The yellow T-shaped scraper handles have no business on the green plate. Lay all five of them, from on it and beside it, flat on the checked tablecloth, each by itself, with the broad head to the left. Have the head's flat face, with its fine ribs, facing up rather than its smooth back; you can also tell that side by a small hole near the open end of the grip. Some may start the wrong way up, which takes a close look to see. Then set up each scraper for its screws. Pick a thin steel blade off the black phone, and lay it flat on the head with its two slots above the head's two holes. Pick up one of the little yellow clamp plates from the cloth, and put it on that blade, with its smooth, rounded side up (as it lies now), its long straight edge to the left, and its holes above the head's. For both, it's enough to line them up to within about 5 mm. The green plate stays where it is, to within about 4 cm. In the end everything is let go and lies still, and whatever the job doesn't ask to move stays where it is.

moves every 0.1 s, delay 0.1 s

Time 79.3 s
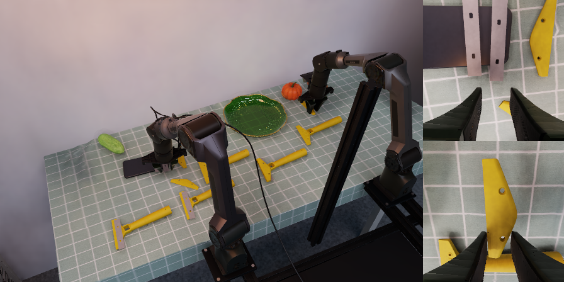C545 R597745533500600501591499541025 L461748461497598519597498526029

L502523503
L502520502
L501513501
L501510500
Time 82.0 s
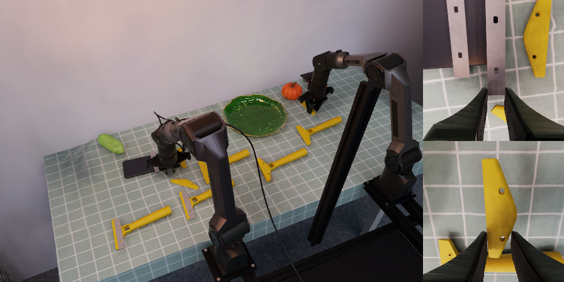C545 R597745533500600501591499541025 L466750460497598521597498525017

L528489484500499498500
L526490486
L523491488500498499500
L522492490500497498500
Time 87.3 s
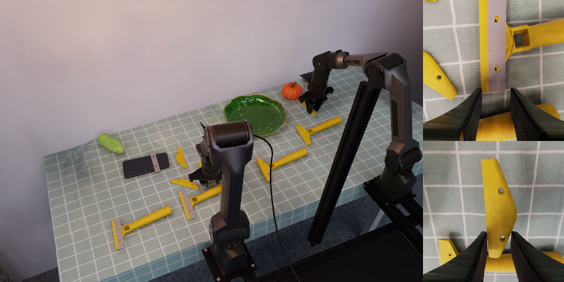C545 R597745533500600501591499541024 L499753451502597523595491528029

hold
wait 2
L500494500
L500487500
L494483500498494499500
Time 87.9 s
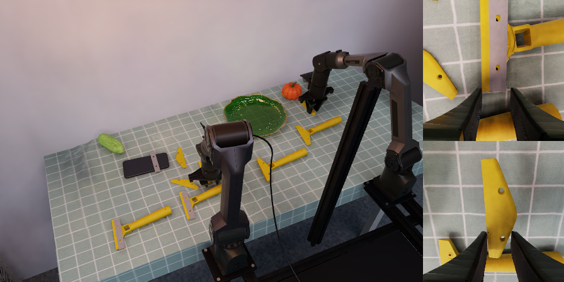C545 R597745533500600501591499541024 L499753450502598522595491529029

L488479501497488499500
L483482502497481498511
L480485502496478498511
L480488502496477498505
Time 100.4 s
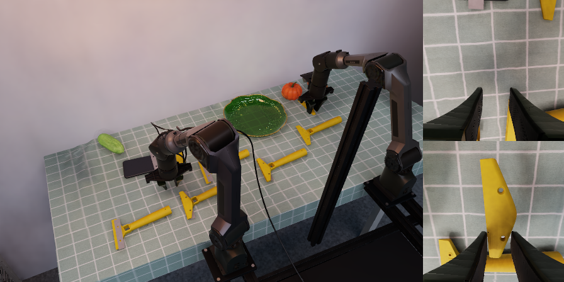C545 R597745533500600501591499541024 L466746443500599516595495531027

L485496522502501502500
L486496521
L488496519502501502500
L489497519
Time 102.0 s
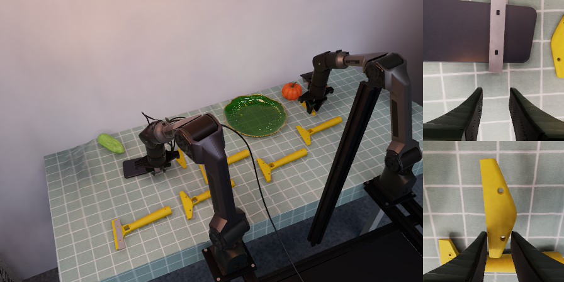C545 R597745533500600501591499541024 L455748458495598521595498532027

L497495506
L498495506
L498496505
L498495505
L498496505
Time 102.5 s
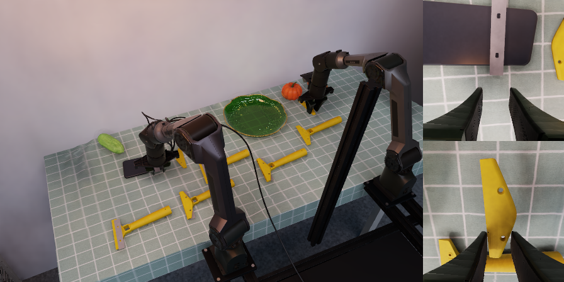C545 R597745533500600501591499541024 L454747459494597522595498532027

L499497504
L500498502
hold
hold
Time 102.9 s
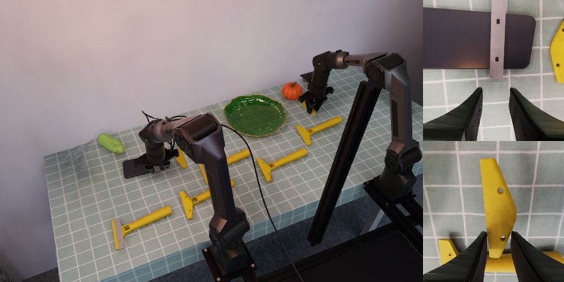C545 R597745533500600501591499541024 L454747460494597523595499531027

hold
L500504501
L500508502501500501500
L499516504
L500523504501501501500
L501523501
L502520499
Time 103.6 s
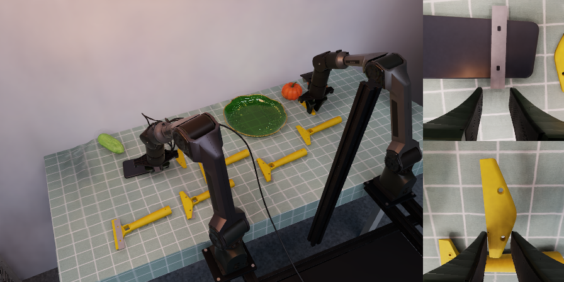C545 R597745533500600501591499541024 L453750462492596525595500531027

L502514498
L503511498
L503508497
L503506496
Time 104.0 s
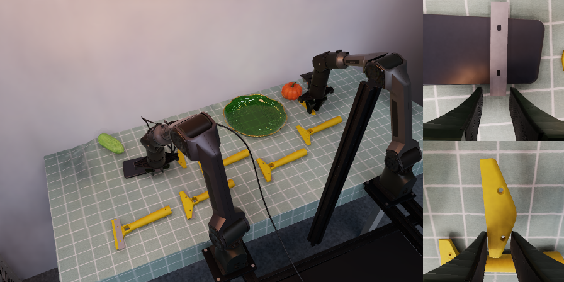C545 R597745533500600501591499541024 L453754463492596526595500530027

L503505496
L503505496
L503505496499500499495
L503505496499500499495
L502503497499500499492
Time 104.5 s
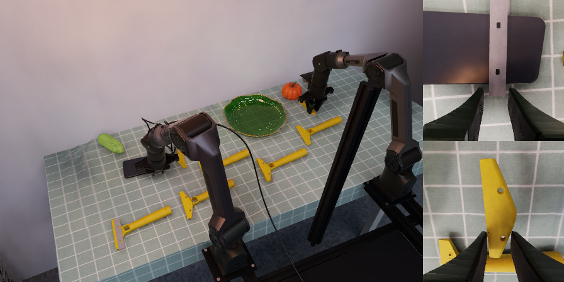C545 R597745533500600501591499541024 L453755462492597525595500530023

L501502498499500499492
L500501499500500500492
L500500499500500500493
L502494500500500499495
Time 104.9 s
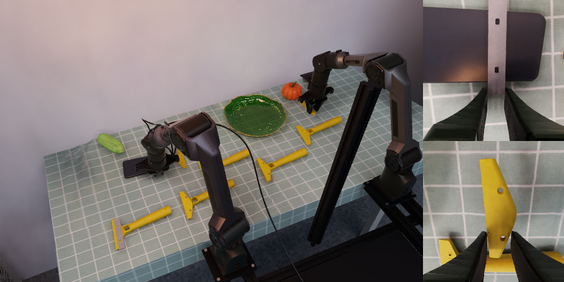C545 R597745533500600501591499541024 L453755462492597525595500530017

L504488500500500499495
L518485503500500499506
L531483507
L536486508
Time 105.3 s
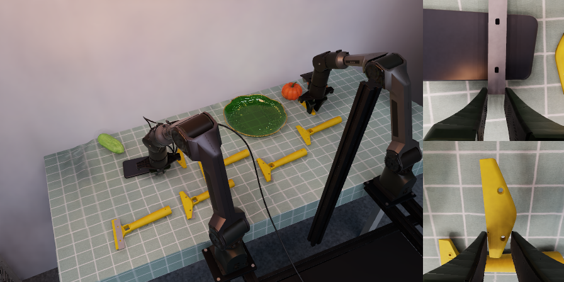C545 R597745533500600501591499541024 L458752464493597525595499531017

L539489507
L539490508
L540490509
L528491507
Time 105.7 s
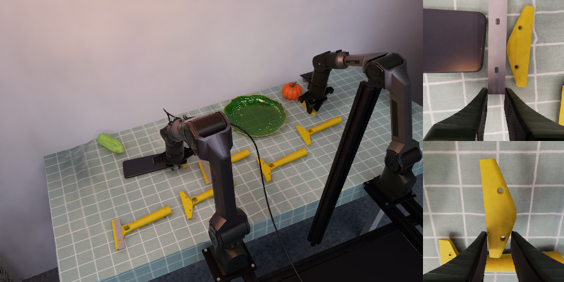C545 R597745533500600501591499541024 L472750466495597524595498530017

L528491508
L531491509501499501500
L537491511
L528492509
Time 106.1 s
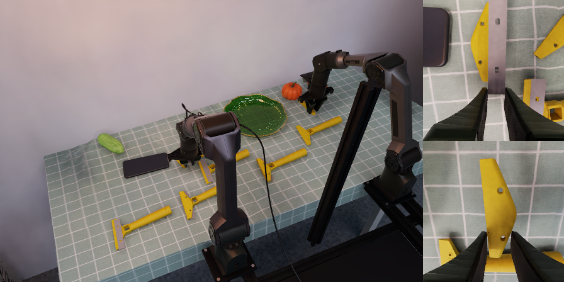C545 R597745533500600501591499541024 L483748469494597523595498530017

L529492508
L532492508501500500500
L538492509
L529493507
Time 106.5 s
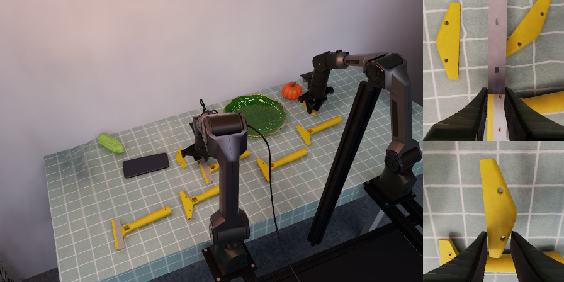C545 R597745533500600501591499541024 L495748472495597524595498530017

L529492507
L532491509
L538489512
L529489512
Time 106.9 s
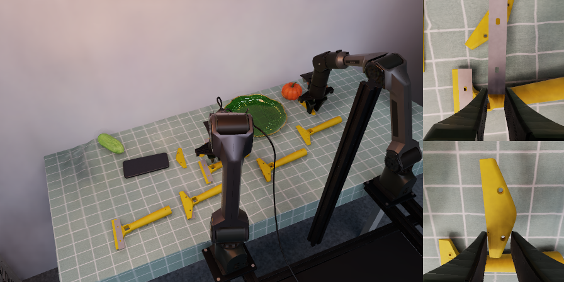C545 R597745533500600501591499541024 L504747473495597523595498530017

L529491512
L532492512502499500500
L538493512
L529494510
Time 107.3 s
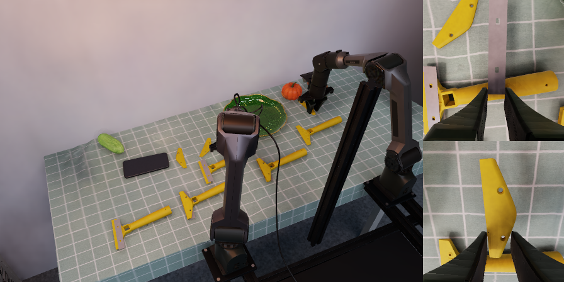C545 R597745533500600501591499541024 L518745476495597524595497530017

L529494510
L533494511
L538493513
L529493510
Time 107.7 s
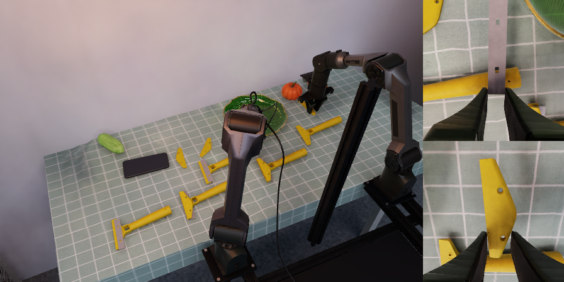C545 R597745533500600501591499541024 L527745479495597524595497530017

L528494510
L532494511501500500500
L532494511
L536493511
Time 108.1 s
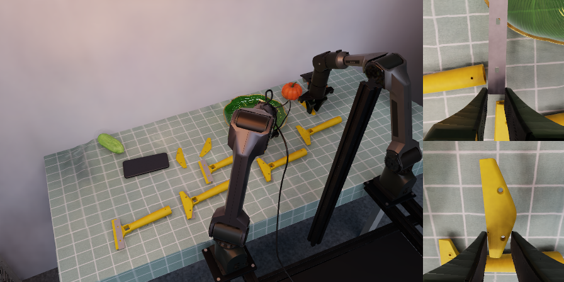C545 R597745533500600501591499541024 L538745481495597524595497530017

L538493512
L528494510
L527494509501499500500
L530494510
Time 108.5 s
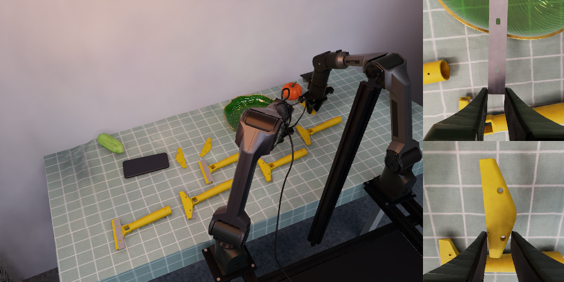C545 R597745533500600501591499541024 L552744484496597524595496530017

L532494511
L533494510
L529494509
L526494509501499500500
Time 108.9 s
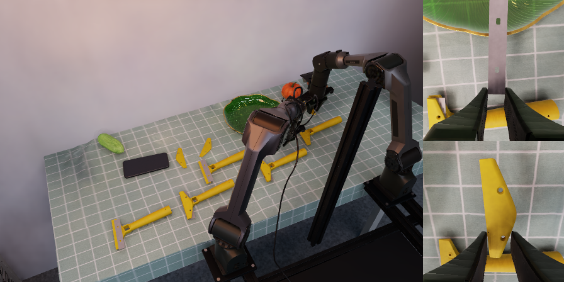C545 R597745533500600501591499541024 L562744487496597524595496530017

L523494509
L521495508
L520495507
L519495506501500500500
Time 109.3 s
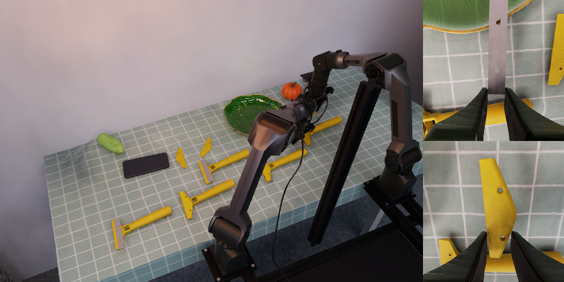C545 R597745533500600501591499541024 L570745489497597524595495531017

L516495506
L515495506502499499500
L514495506
L512495505
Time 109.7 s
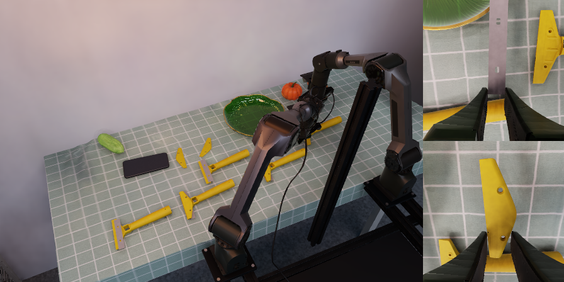C545 R597745533500600501591499541024 L576745490498597525595494530017

L509495505
L507495504
L507495504
L507495504
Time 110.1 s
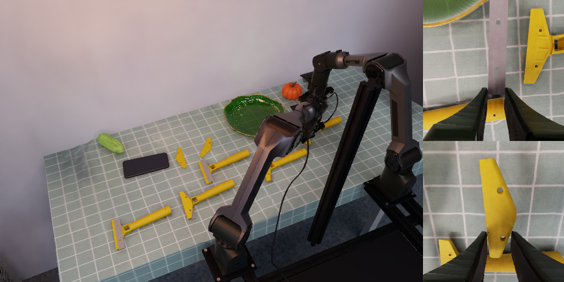C545 R597745533500600501591499541024 L578746491498597525595494531017

L506496504
L506497504501500499500
L504497503
L502495503
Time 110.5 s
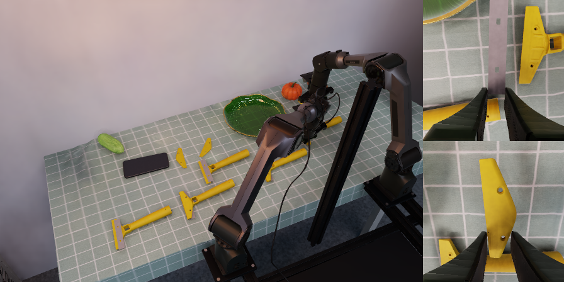C545 R597745533500600501591499541024 L580747491498597524595494531017

L502494503
L502494503
L502494503
L502494503
L501494503
L501495502
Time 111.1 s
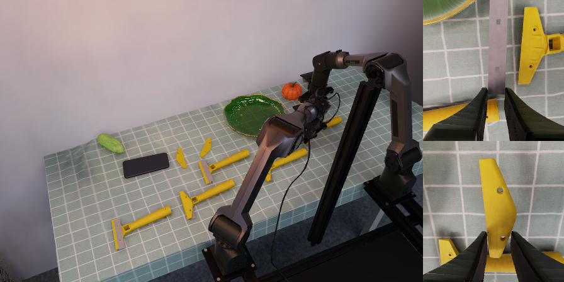C545 R597745533500600501591499541024 L580746492498597525595494531017

L500497501
hold
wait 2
L505499501
L510499503501500500500
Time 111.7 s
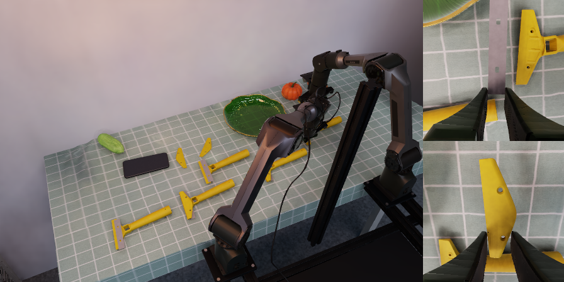C545 R597745533500600501591499541024 L580745492499597526595493531017

L522503507503501500500
L531508508503501501500
L527517507503501501500
L519523505
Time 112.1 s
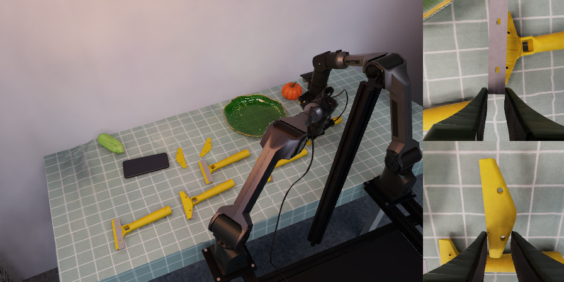C545 R597745533500600501591499541024 L590746495500596529595491529017

L509522504
L503517504
L500511504
L501507505
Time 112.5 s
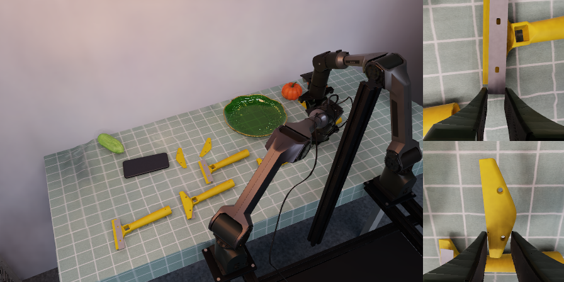C545 R597745533500600501591499541024 L592752494499596528596493529017

L500505504
L499505503
L499504503
L499504503
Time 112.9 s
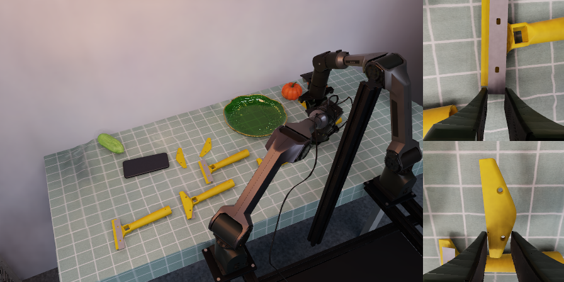C545 R597745533500600501591499541024 L592752495499596528595492529017

L499504503
L499504502
L499504501501500501514
L499503500500500501513
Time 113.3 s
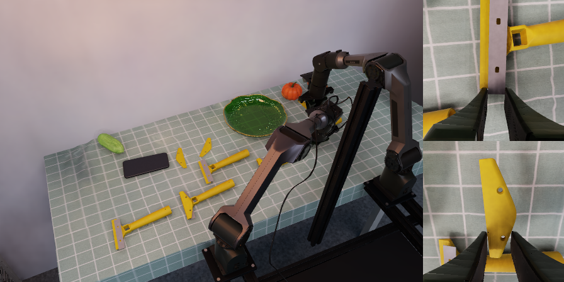C545 R597745533500600501591499541024 L592753496499595530595492529019

L499502499500500501507
hold
hold
hold
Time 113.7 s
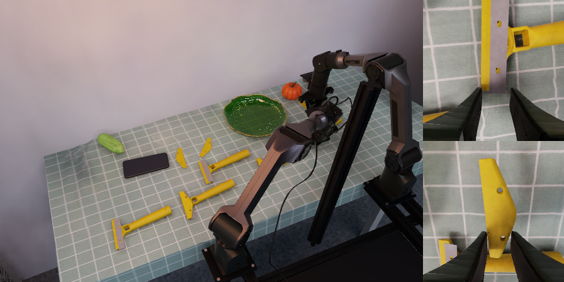C545 R597745533500600501591499541024 L592753496499595530595492529029

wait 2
L499493499
L498487499
L485482496499502500511
L473477492498504500511
L469477492498505500505
L464481496498504499500
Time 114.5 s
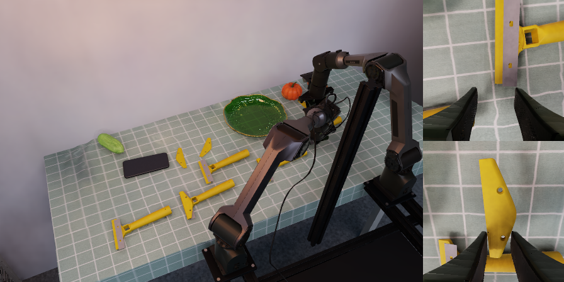C545 R597745533500600501591499541024 L585748493497596528597495526039

L462485496498504499500
L459487496498505499500
L471490498499503498500
L471491498499503498500
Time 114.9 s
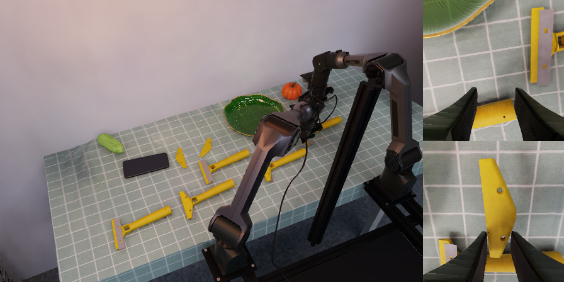C545 R597745533500600501591499541024 L574745491498597525598497522039

L467491497499503498500
L461491496499504499500
L470493499500503499500
L470493499500503498500
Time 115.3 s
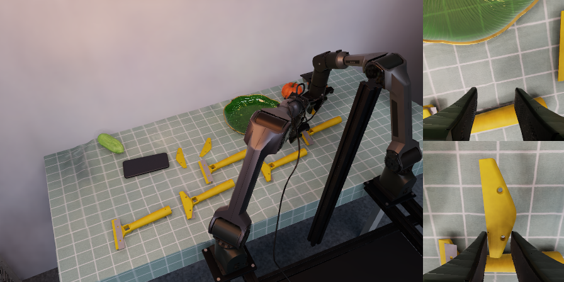C545 R597745533500600501591499541024 L561743489498597523598498518039

L467494498499504498500
L460494498499504498500
L469495499499503499500
L470495499499503499500
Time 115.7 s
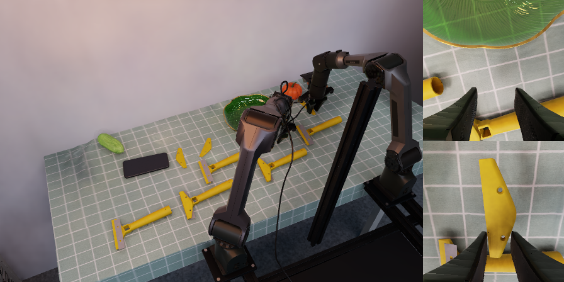C545 R597745533500600501591499541024 L549742488499598521599498514039

L467495499499504499500
L460496498499504499500
L470496499500503498500
L470497500500503498500
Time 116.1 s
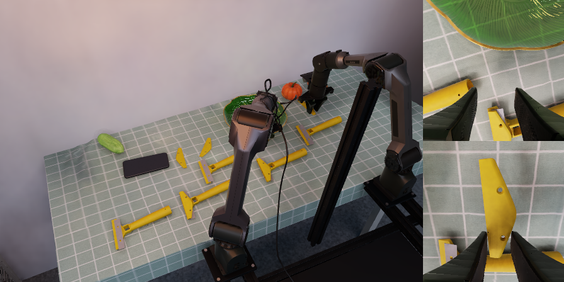C545 R597745533500600501591499541024 L539742487500598518599498510039

L467497500500504499500
L466497499499504499500
R500499495 L462497499499505499500
R501499489500501499500 L461498499498505499500
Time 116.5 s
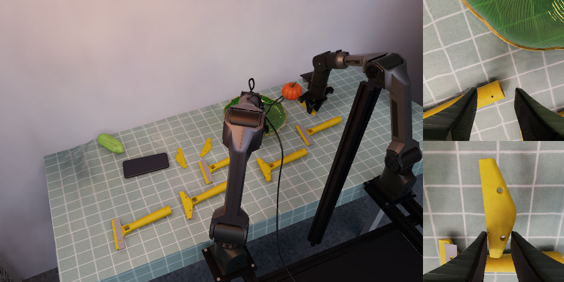C545 R597745533500600501591499541024 L526742486501599517600498506039

R501499490 L470498498498504499500
R501498481501502499500 L471498497498504499500
R502497474502503499500 L469499496497505499500
R503497470502503499500 L466500496496506500500
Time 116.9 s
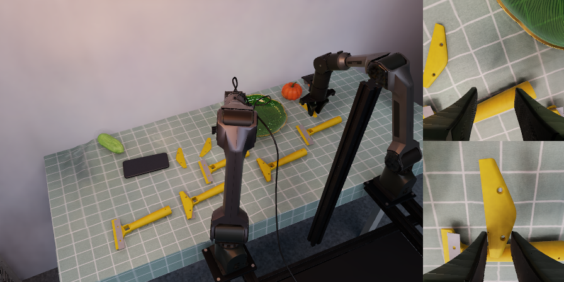C545 R598744526501600500592499540024 L515742486501599515600499500039

R503497471503503499500 L466501497496507500500
R503498475503503499500 L470502499496507500500
R502498477503503499500 L472501501497507499500
R502498480503503499500 L475501501497506499500
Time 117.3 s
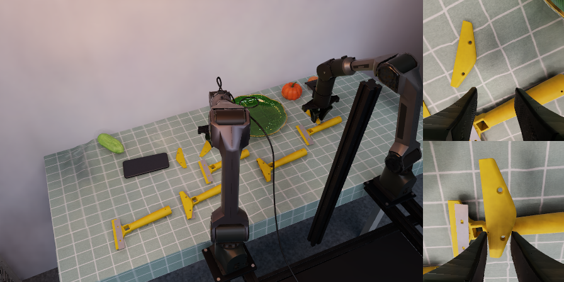C545 R598743515502600501593498536024 L504743485501599511600500493039

R502499481503502498500 L477501501496506499500
R503500483503502498500 L480501502496506500500
R503500484503503498500 L481501502496507500500
R502500486503503499500 L482502502497507500500
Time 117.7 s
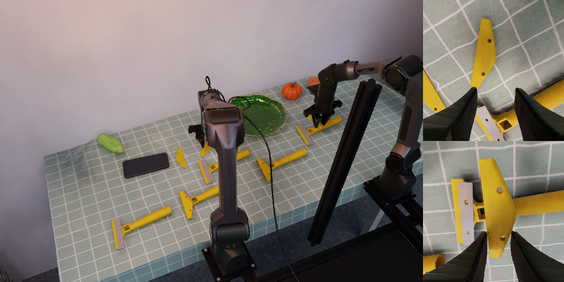C545 R599742509504600503594495534024 L497744485501600507599500487039

R502500487503503499500 L482502502496507500500
R502501493 L487501502497505500500
R502501494 L490501503497505500500
R501502494502501499500 L491502503498505500500
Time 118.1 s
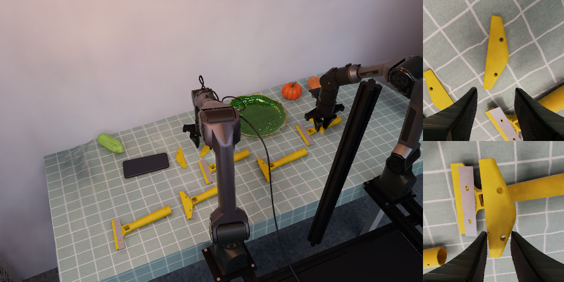C545 R599742505505600504595494531024 L493746485501600503598500480039

R501502495 L492502503498504500500
R501502495502501499500 L496502504498504500500
R502502495502502499500 L500502504497505500500
R502502496 L501501504497505500500
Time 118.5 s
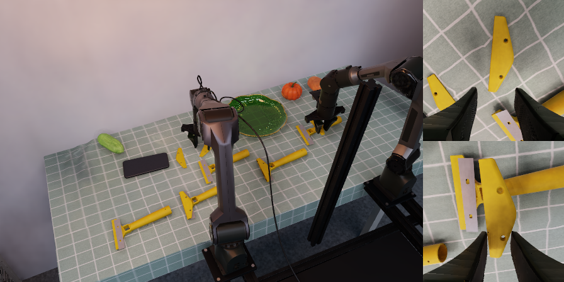C545 R599742502506600505595493530024 L491747486501600501597500476039

R501503497502502499500 L503500503498504500500
R501505497503502499500 L504500503498504500500
R501504499 L504499503499503500500
R501502501 L503498502
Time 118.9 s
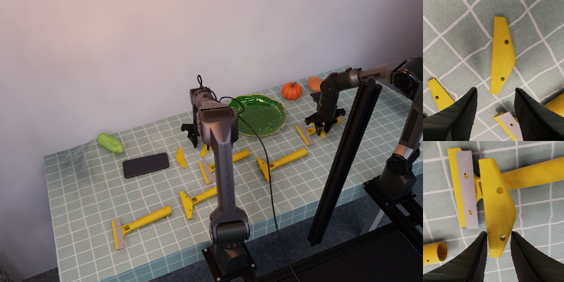C545 R600743500507600506596492527024 L491748487500600499596500473039

R501501502 L502498501
R501501502 L502498501
R501501502 L502498501
R501501502 L502498501
